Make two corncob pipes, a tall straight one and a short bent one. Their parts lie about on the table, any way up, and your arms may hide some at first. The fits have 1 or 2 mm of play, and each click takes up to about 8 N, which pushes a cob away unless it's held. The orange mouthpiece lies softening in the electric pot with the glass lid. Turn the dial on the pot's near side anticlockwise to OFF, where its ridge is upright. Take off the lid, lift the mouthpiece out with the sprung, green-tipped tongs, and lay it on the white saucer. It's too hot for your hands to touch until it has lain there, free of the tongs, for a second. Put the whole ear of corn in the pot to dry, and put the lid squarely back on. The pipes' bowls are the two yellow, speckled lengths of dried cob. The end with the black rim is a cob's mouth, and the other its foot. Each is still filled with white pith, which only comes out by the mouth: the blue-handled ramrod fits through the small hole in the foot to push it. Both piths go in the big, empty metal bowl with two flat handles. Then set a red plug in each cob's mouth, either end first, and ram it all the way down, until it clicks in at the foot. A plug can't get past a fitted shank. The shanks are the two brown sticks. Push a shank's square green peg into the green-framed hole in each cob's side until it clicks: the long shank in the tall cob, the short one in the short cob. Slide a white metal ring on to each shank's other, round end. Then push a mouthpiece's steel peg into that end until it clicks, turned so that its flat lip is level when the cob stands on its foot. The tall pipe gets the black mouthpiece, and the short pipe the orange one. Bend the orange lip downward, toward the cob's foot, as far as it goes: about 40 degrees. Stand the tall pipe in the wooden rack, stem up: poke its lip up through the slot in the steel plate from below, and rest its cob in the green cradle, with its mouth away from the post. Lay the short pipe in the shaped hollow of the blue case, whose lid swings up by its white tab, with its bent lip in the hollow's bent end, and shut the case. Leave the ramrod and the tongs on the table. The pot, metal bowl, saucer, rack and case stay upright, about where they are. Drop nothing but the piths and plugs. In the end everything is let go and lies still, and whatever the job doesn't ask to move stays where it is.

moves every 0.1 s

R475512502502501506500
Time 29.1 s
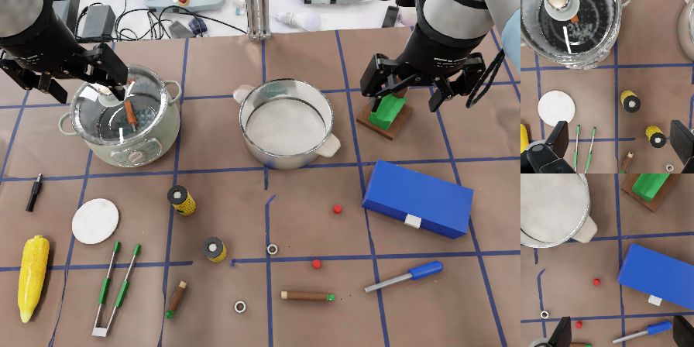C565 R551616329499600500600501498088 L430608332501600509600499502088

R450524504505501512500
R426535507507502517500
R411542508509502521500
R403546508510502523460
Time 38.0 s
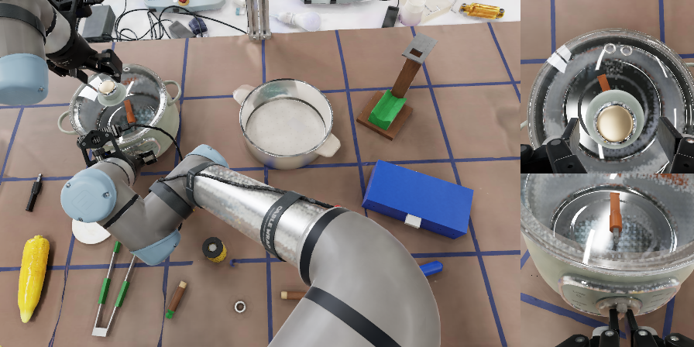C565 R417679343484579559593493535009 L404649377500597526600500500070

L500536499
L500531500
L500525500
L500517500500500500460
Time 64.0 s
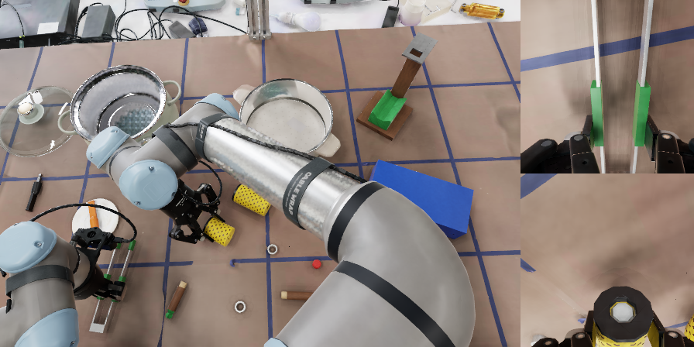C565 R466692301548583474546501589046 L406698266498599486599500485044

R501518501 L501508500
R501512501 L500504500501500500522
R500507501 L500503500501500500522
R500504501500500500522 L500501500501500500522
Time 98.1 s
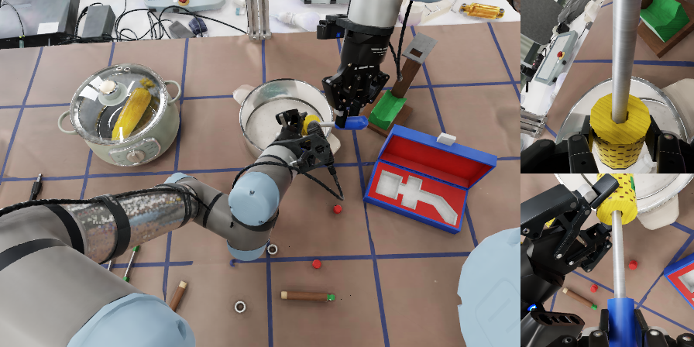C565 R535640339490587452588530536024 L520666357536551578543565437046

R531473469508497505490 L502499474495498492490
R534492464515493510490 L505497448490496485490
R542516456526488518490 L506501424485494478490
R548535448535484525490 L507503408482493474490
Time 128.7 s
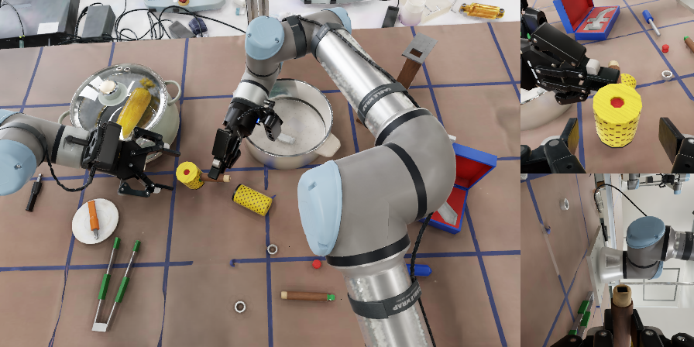C565 R467667323461515409492401487018 L448662325585553496487514402072

R543483515516495531490 L511495451507511516500
R561477522524493545490 L534504433509514521477
R573474525528492554490 L548511422510516524477
R575473525531491559490 L556515416511517526477
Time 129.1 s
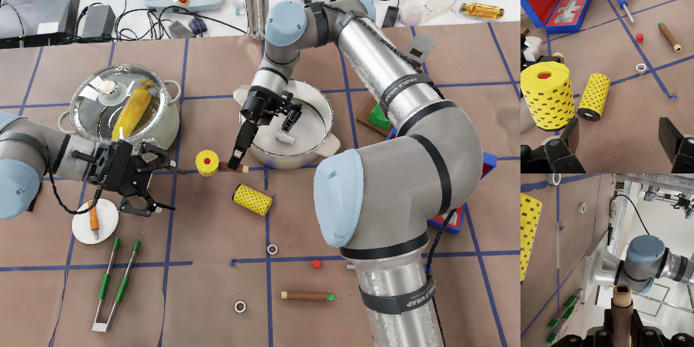C565 R480662328459517410524407471018 L454661311575566491474517405064

R574474523532490561490 L558517413512517527490
R567476519533489562490 L559518412512518528493
R561479516533489562490 L559518412512518528500
R550483510534488562490 L558520412513519529500
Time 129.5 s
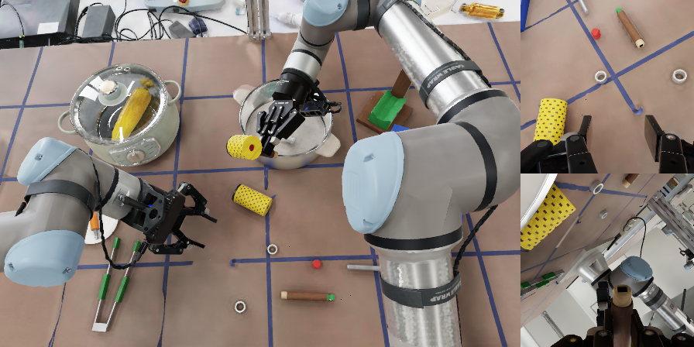C565 R496656333457520412567442454018 L468666290556582488456518412049

R541486506534488562490 L557521412513519529500
R528490499534488561490 L548528418514521531500
R518494494535488561490 L540534424515522533500
R508498488535487561490 L521543440515522533500
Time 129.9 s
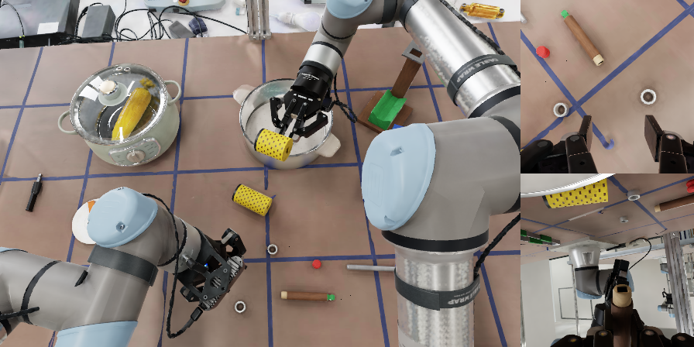C565 R504653333455522413587490452018 L480671272534593489439513422049

R501500484535487561490 L504550455515522533500
R494503481536486561490 L494547471513518527500
R489504478536486561490 L489541482511515522500
R483506474536486560490 L491528490507510515500
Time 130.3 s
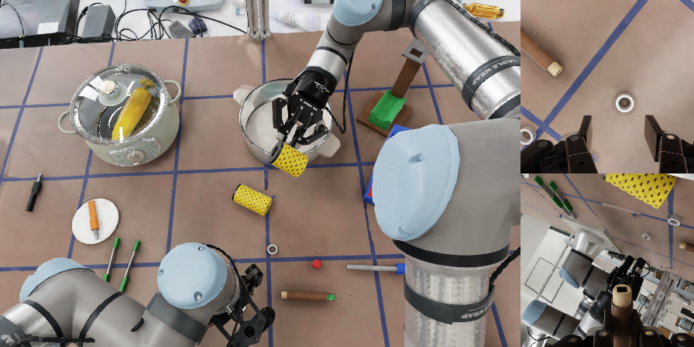C565 R503653329453524415579553471018 L481683261506600497424503435049

R478508471537486560490 L493518494504506509500
R470511467536486559490 L496510496502503505500
R465513464536486558490 L498505498501501502500
R456516459536486556490 L499503498
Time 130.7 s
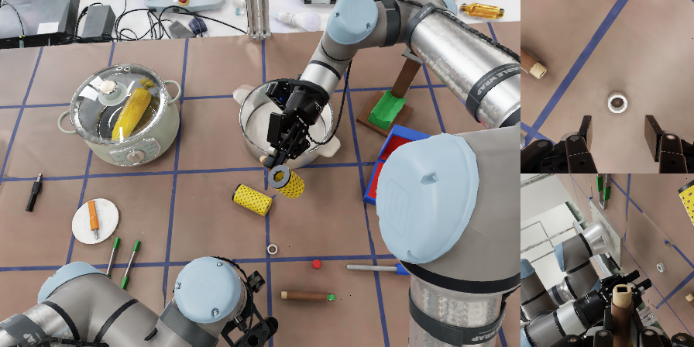C565 R497655321450525417545590501018 L480686261501600500421500438049

R450518456535486555490 L499502499
R441521452535486553490
R435524449534486551490
R428526445533487549490
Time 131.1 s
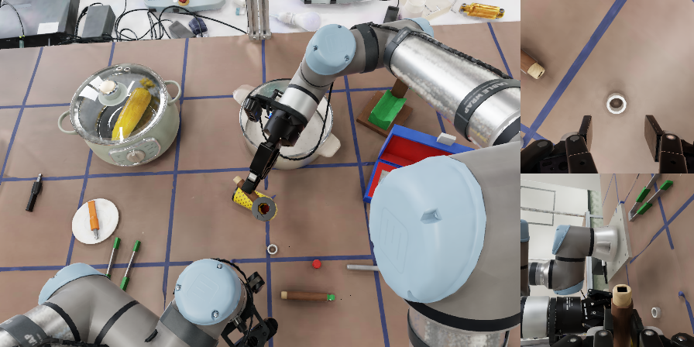C565 R486659312448526419505596528018 L480687260500600500421500438049

R422528443532487548490
R418530440532487547490
R415531439531487547490
R419529442529488543490
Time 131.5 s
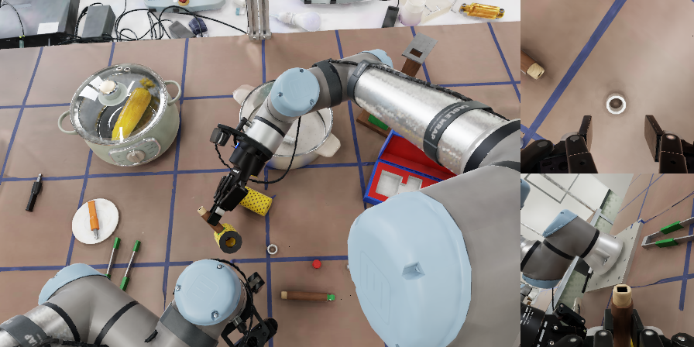C565 R465666297446527420461576552018 L479687260500600500421500438049

R424528445527489540490
R439523456522491532490
R452520465517493525490
R468514476511496517490
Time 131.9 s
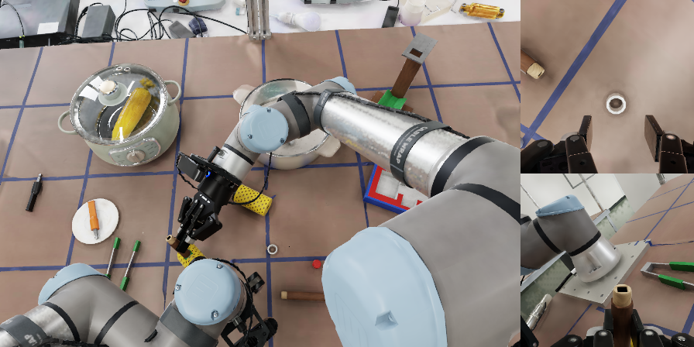C565 R449671286445527421438550561018 L479687260500600500421500438049

R481509485506497510490
R490506491503499505490
R495504495
R497503497
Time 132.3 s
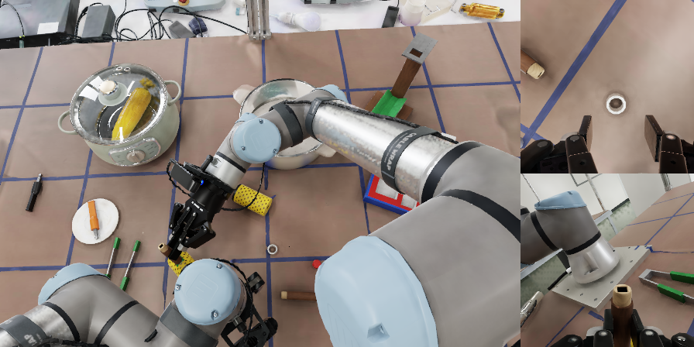C565 R446672283444527421434544561018 L479687260501600500421500438049

R498503498
R499502499
R499502499
hold
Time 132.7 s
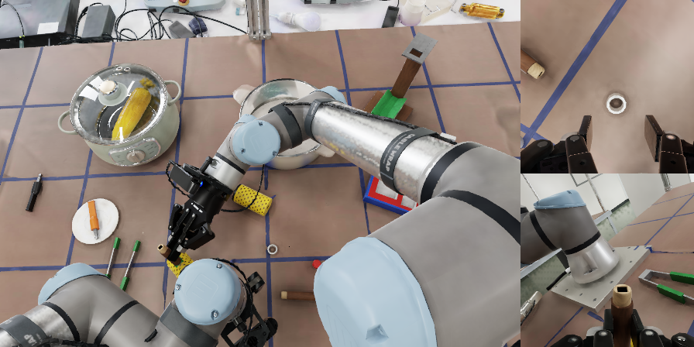C565 R445673283444527422434543562018 L479687260501600500421500438049

hold
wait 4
L500514500
L501528500500501500500
L500538499
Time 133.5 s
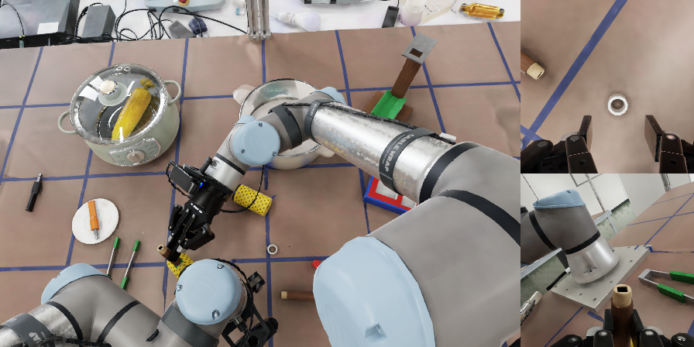C565 R445673283444527421434543562018 L480689261501600500421501438049

L500543499
L500536498
L499529498
L499520498500500501460
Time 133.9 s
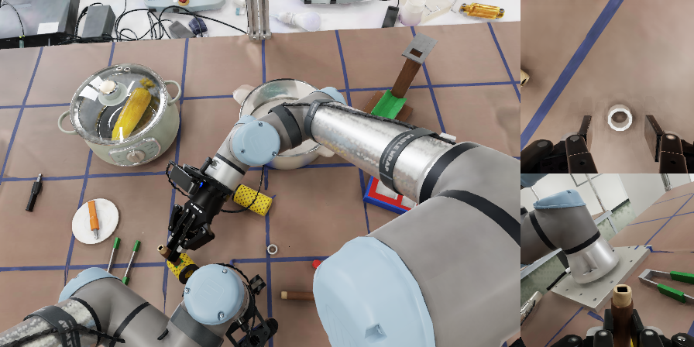C565 R445673283444527421434543561018 L480698261501600500421501439049

L499513499500500501460
L499507499500500501460
L499504499
L500502499500500500468
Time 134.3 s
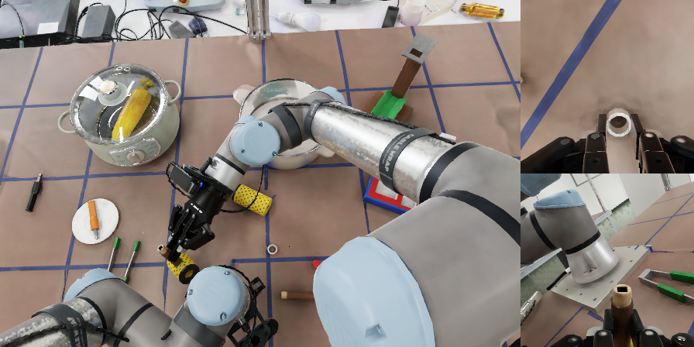C565 R445673283444527421434543561018 L480700261500600501421500439023

L500502499500500500478
L499502499500500500478
L499502499499500500478
L499502498
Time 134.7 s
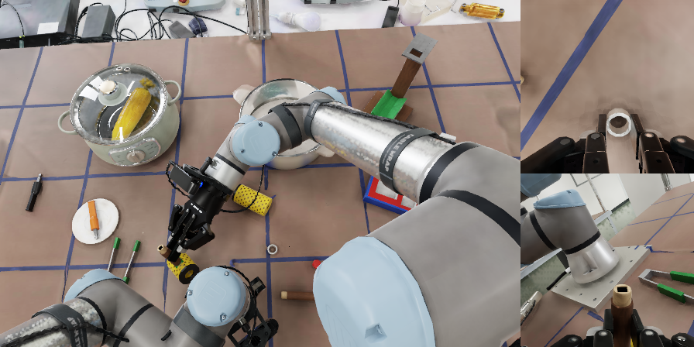C565 R445673283444527421434543561018 L480700261500600501421501439023

L499502498
L499502498
L499502498
L499502498
L499502498
L499502498
L498486499
L497469500
L487449507497500497490
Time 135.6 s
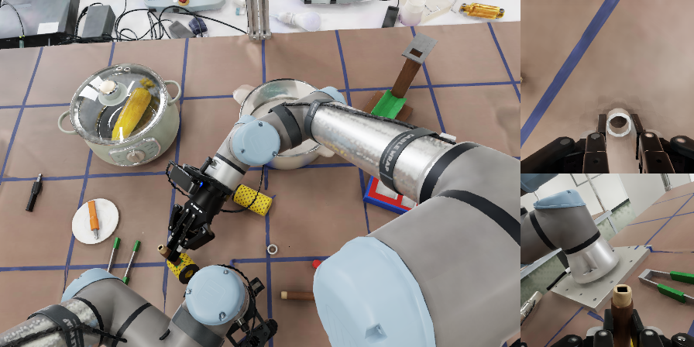C565 R445673283444527421434543562018 L479697260500600500421500439023

L478433517496500495490
L464425526493500491490
L454420532491500489490
L445421538489500487490
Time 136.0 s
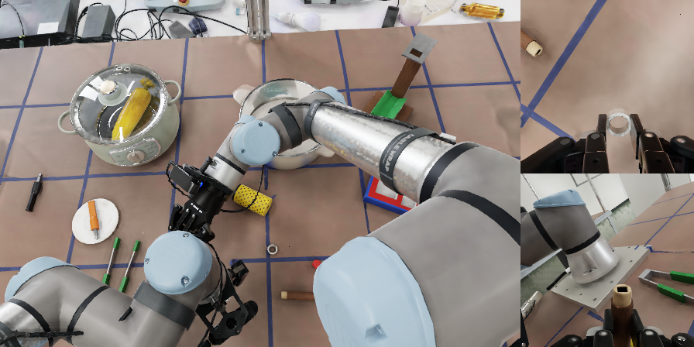C565 R445673283444527421434543562018 L472681266506600494421501439023

L439423542487500486490
L433428546486500484490
L429433549485500483490
L427447551485500482490
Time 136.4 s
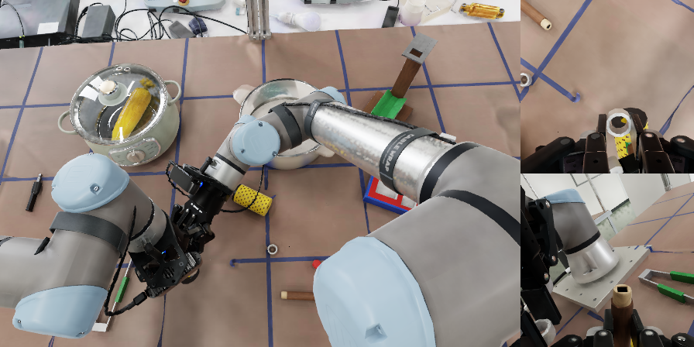C565 R445673283444527421434543562018 L459665276516597484421503439023

L426460552485500482490
L445482538488500486490
L463501524491500489490
L481511511495500493490
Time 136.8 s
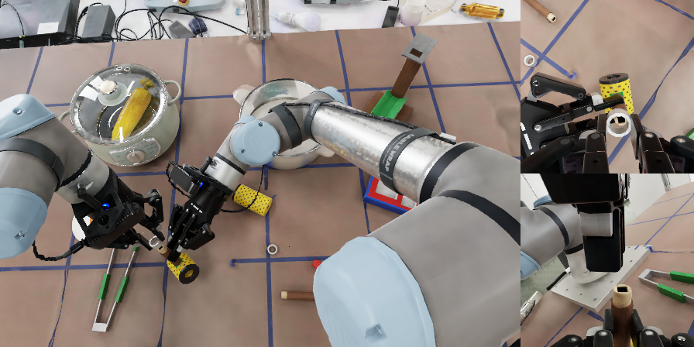C565 R445673283444527421434543562018 L443657287528592473421506438023

L493515503497500496490
L498512500
L500509499
L500505499
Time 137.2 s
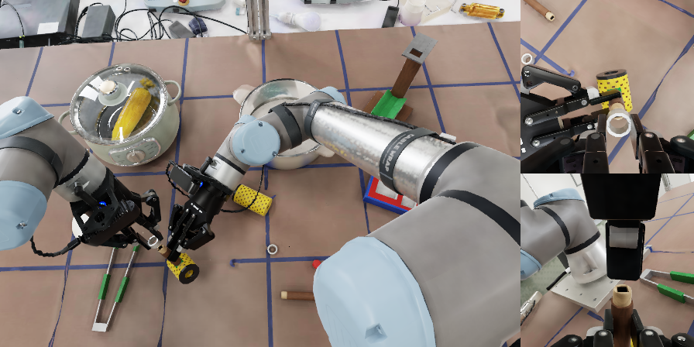C565 R445673283444527421434543562018 L441660287531590471422507438023

L500503500
hold
hold
hold
